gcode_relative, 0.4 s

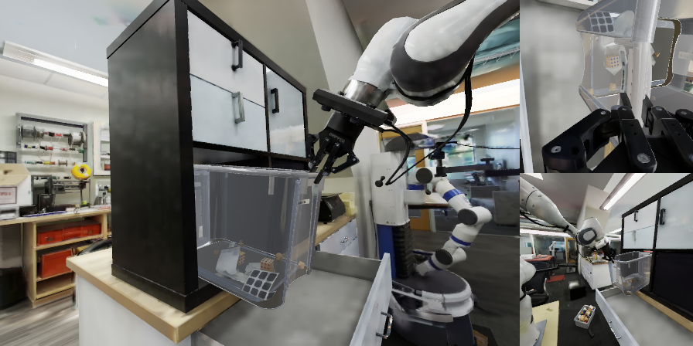R 557 27 290, 57 2 -82, 82 3 57, 17. Camera 376 518 284, 57 -82 4, -82 -57 -6

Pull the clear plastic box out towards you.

G91 G1 X-7.8 Y0.4 Z-8.4 A-0.2 B-0.9 C-0.2 S0.0
